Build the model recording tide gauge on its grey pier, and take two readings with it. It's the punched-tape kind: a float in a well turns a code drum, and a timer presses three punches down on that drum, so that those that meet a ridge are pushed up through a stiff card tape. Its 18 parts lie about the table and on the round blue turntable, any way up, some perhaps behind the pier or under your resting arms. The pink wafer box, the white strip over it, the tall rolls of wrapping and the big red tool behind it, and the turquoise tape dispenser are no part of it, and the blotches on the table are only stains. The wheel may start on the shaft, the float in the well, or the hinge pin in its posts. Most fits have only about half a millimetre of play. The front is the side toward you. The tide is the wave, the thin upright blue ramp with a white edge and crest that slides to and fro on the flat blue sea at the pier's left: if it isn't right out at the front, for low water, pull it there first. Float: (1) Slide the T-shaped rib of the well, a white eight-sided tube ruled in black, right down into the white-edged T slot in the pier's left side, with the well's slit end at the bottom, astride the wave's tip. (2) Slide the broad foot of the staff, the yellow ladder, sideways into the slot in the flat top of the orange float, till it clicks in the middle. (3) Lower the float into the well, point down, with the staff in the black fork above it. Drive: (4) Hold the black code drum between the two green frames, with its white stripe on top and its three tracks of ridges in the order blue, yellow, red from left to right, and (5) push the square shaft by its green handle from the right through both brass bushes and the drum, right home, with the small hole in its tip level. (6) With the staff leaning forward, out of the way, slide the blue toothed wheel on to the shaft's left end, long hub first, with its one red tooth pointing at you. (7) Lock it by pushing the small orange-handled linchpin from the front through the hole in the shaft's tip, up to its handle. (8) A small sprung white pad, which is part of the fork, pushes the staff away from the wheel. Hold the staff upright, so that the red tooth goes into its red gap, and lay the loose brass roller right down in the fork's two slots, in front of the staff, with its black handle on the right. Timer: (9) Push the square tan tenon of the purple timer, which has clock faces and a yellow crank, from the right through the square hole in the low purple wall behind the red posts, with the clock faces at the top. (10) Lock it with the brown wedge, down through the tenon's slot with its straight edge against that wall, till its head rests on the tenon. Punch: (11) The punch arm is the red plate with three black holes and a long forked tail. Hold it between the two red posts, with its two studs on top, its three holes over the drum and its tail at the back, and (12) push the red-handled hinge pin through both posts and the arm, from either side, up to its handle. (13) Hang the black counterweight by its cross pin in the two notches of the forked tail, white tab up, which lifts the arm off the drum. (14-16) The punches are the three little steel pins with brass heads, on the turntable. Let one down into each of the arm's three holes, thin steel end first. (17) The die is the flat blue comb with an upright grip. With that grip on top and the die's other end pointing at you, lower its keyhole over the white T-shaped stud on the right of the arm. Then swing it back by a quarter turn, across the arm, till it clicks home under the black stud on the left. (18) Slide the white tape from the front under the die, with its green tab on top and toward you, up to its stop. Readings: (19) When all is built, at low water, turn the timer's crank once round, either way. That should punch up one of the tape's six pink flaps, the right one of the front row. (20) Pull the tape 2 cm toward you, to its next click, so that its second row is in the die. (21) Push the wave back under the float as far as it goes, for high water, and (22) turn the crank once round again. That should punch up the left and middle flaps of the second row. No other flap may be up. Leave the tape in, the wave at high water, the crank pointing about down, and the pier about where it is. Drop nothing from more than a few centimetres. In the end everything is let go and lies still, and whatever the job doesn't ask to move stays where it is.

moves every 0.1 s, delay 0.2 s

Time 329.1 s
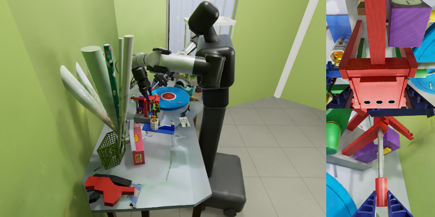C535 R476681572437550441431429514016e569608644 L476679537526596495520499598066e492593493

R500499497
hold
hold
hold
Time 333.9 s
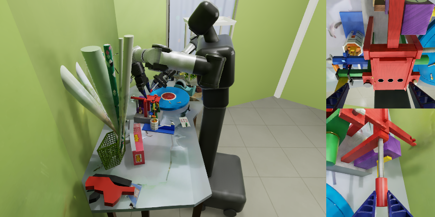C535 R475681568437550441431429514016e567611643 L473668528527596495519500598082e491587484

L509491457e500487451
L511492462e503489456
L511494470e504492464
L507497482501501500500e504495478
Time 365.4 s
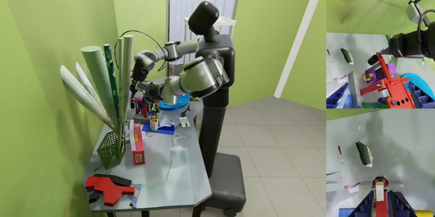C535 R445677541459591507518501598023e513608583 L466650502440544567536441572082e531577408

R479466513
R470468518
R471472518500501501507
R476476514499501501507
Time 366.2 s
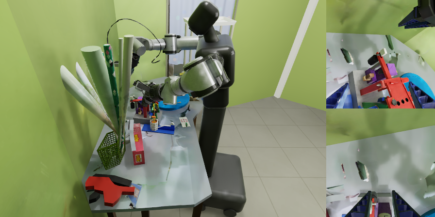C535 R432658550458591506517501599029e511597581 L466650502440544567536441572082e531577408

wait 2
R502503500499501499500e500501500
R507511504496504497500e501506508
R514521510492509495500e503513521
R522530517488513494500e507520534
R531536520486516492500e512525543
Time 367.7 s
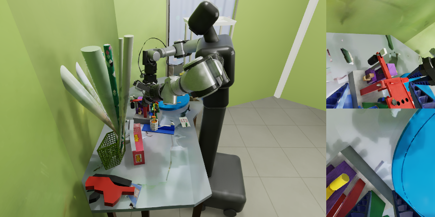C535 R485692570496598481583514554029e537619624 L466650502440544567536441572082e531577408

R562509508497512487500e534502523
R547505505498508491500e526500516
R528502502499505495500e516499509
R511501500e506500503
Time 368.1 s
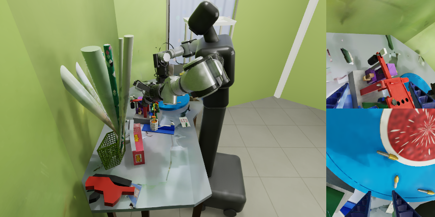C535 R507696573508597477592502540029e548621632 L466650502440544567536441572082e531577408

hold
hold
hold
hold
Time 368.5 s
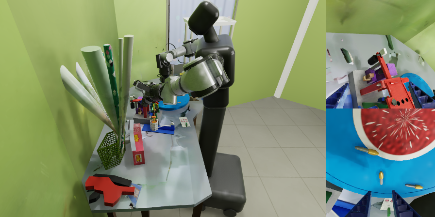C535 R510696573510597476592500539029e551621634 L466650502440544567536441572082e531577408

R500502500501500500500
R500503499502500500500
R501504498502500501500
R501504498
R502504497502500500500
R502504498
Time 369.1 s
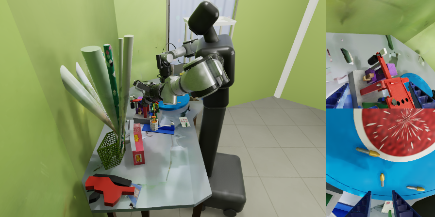C535 R510697573508597478592501538029e551621633 L466650502440544567536441572082e531577408

R501503498
R500504499
R501505499
R501506500
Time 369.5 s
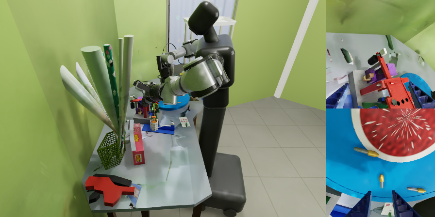C535 R510699572509597479592500538029e550622633 L466650502440544567536441572082e531577408

R501506500
R501506500
R501506500
R501504500
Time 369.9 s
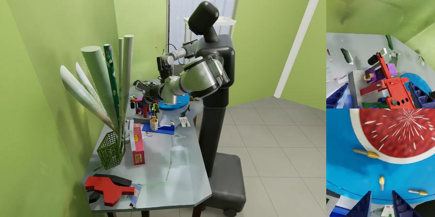C535 R510701572509598479592500538029e550623632 L466650502440544567536441572082e531577408

R501504500
R500505499
R501506499
R501506500
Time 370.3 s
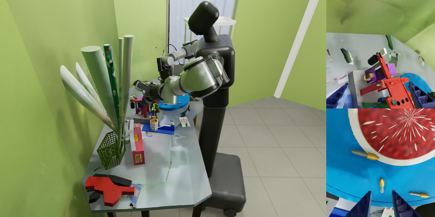C535 R510702571509598480592500538029e550624632 L466650502440544567536441572082e531577408

R501506500
R501505500
R501505500
R501506500
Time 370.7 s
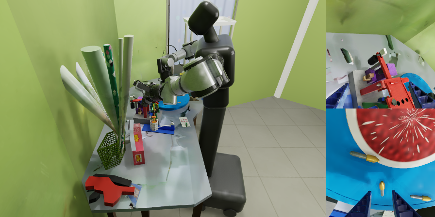C535 R511704571509597479592500538029e550625631 L466650502440544567536441572082e531577408

R501506499
R501505499
R501505500
R501506500
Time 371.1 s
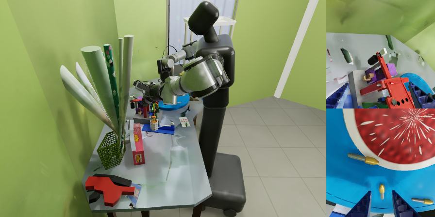C535 R511705570509597479592500538029e551626631 L466650502440544567536441572082e531577408

R501504500
R500503500
R500503501
R500503501
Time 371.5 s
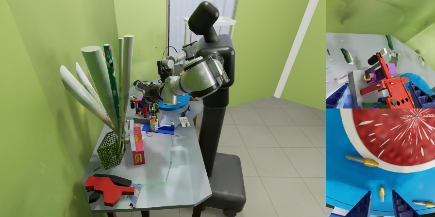C535 R511707570509597479593500538029e551626630 L466650502440544567536441572082e531577408

R501502501
hold
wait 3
R500501500500500500470
R500501500500500500470
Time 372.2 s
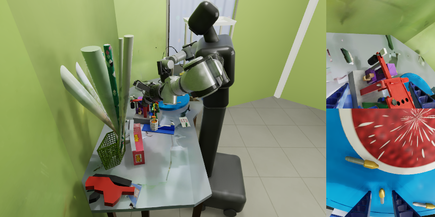C535 R511707570509597479593500538029e551626630 L466650502440544567536441572082e531577408

R501501501500500500484
R501501501500500500494
R501501501500500500494
R501501501500500500494
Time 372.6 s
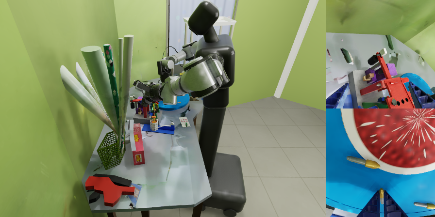C535 R511707570508597479592501538007e551626631 L466650502440544567536441572082e531577408

R501492501
R501482501
R498469499
R497462498
R497461498
R497461499
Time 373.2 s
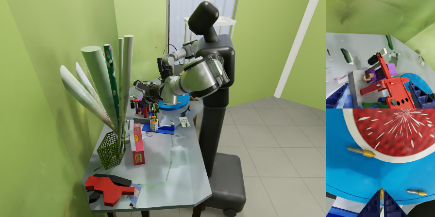C535 R512697571509597480593499538007e550622633 L466650502440544567536441572082e531577408

R497476499
R496492499
R499498499
R499498499
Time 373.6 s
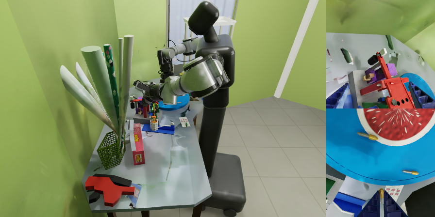C535 R511688571509598480592500538007e549618634 L466650502440544567536441572082e531577408

R499498499
R499498499
R499498499
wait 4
R493498496500495505494e498499500
R477489486500483519494e497495500
R462475471499468536494e497491502
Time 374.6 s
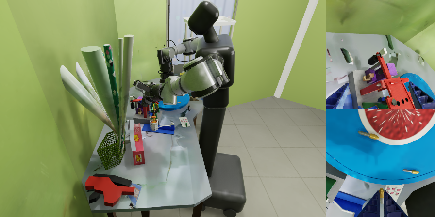C535 R510687570506598480591503540007e549617634 L466650502440544567536441572082e531577408

R460457455499458545494e497488503
R470445445499456546494e496488502
R484445446499461541494e497490502
R497462464500475526494e498493501
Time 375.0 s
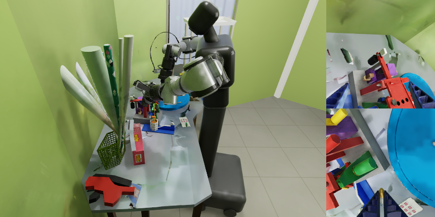C535 R493671553461587469540546579007e547613635 L466650502440544567536441572082e531577408

R502485485500490510494e498497500
R501498497
hold
hold
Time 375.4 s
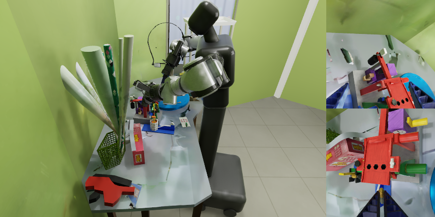C535 R492661544450576459511552584007e547611635 L466650502440544567536441572082e531577408

hold
R498502499501499501494e499502499
R494503496501496505494e500507498
R488505492501492510494e503514497
R485508488502490514494e506522495
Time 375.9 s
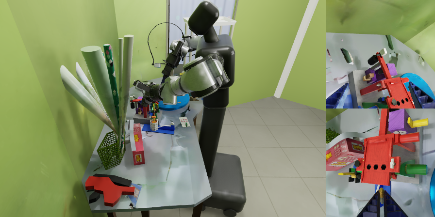C535 R490661543447574457503552585007e548614634 L466650502440544567536441572082e531577408

R483509486503489517494e508527493
R485510485504487519494e511529492
R486510485506487521494e514530491
R489509485507488522494e515530490
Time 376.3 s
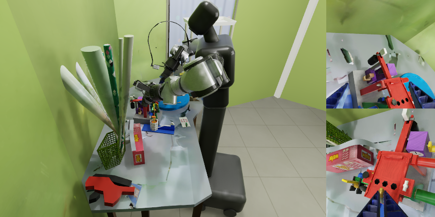C535 R484663538438562451477545586007e551622632 L466650502440544567536441572082e531577408

R493507485508489521494e517528489
R497506487508490519494e517525489
R499503489507492516494e516520491
R500503492506495512494e512515492
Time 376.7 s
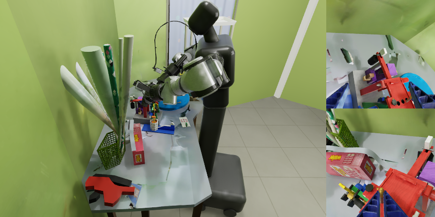C535 R480665532429545446450522584007e556633629 L466650502440544567536441572082e531577408

R500502495503497507494e507509495
R501503498501499502494e504504498
R500502500
hold
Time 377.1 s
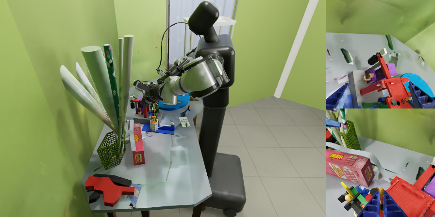C535 R480665529427540445444512582007e560638626 L466650502440544567536441572082e531577408

hold
hold
R500503500501499500494
R501504501
R501504502501498500494
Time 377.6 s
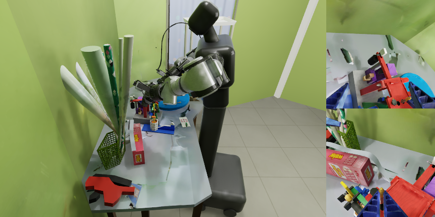C535 R480666529427540444444511582007e560638626 L466650502440544567536441572082e531577408

R501503501
R500503501
R500503500
R500505500
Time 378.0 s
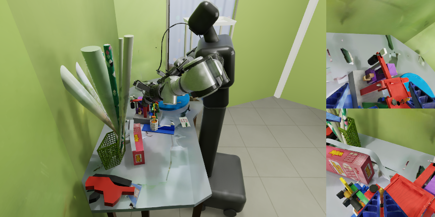C535 R480667529428540443442511581007e561637627 L466650502440544567536441572082e531577408

R501505500
R501505500
R500505500
R500505500
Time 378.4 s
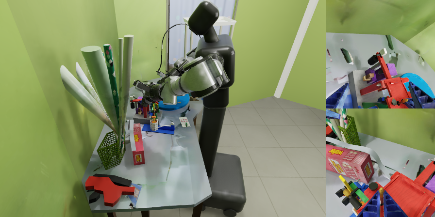C535 R480669529428540443442511581007e562638627 L466650502440544567536441572082e531577408

R501505500
R501505500
R501505500
R501505500
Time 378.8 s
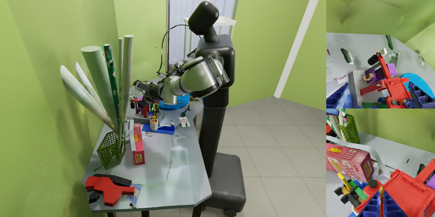C535 R481670529428541443442511581007e562638626 L466650502440544567536441572082e531577408

R501505500
R500505500
R500505500
R500503500
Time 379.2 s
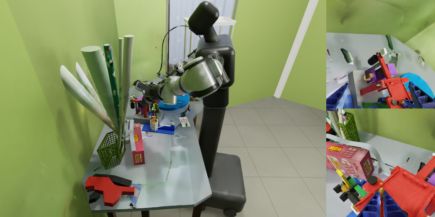C535 R481672529428540443442511581007e563639626 L466650502440544567536441572082e531577408

hold
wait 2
R500501500500500500514
R500500500500500500511
R500500500500500500508
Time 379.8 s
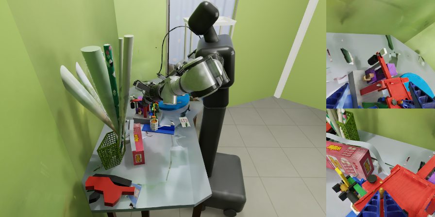C535 R481673529428540443442511581009e564639626 L466650502440544567536441572082e531577408

hold
hold
hold
R503496502
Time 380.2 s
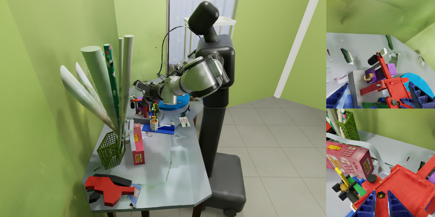C535 R481673529428541443442511581017e564639626 L466650502440544567536441572082e531577408

R506491504
R509487507500500500512
R510485508499500500512
R506491504499500500506
R502497501
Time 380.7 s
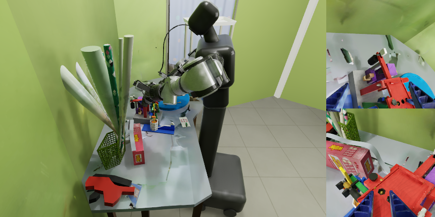C535 R484669532428540443442510581028e565637628 L466650502440544567536441572082e531577408

hold
hold
R495496511502502499500e494491506
R484489536508506497500e483468518
R474477555512510498500e477449525
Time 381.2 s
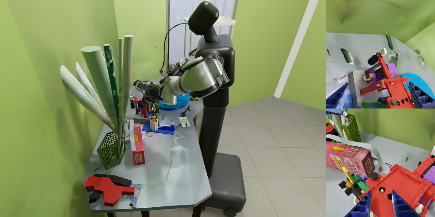C535 R484668534428542445443511582029e564632631 L466650502440544567536441572082e531577408

R477474546510508501500e484455519
R490485519504503501500e494479508
R498495503
hold
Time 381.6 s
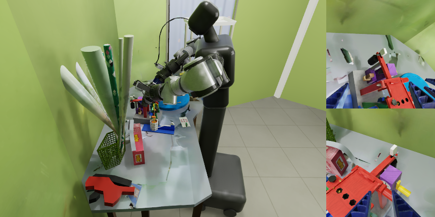C535 R477662551424550458452501588029e559620637 L466650502440544567536441572082e531577408

hold
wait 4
R507514506501503495500e499498501
R527546523503510481500e497491503
R552575545507518467500e495484505
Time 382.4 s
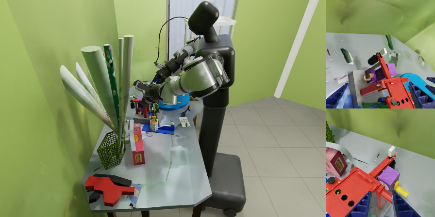C535 R477663552425552460454503589029e558618638 L466650502440544567536441572082e531577408

R569580564512523463500e495481505
R571564568515523468500e496482504
R551537550512516480500e497488502
R521513521505506492500e498495501
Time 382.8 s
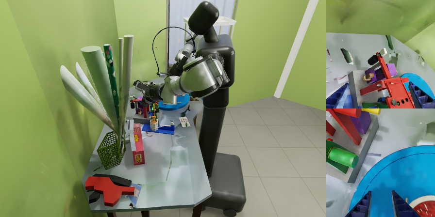C535 R503693575451587490487504599029e557613640 L466650502440544567536441572082e531577408

R504502504
hold
hold
hold
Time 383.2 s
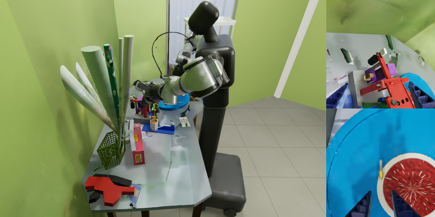C535 R509696581457590497493500600029e557610640 L466650502440544567536441572082e531577408

R499502500
R498504500
R497505499
R498505499
R499505500
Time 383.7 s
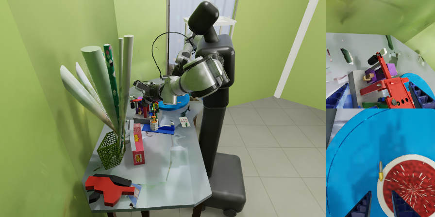C535 R508697581457590497493500600029e557611640 L466650502440544567536441572082e531577408

R499505500
R499506500
R499506500
R499506500
